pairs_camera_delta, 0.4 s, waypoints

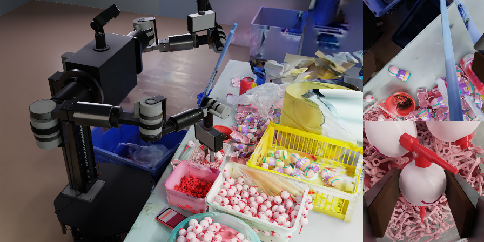R 126 165 1909, 6 82 58, 60 43 -67, 31. L 106 -408 2211, 2 82 57, 88 -29 38, 74. Camera 1271, 0 -83 -56

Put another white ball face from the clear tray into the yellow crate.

R: position x=+0 y=-39 z=-27 rotation rx=+0.1 ry=+0.2 rz=-0.1 grip=-12
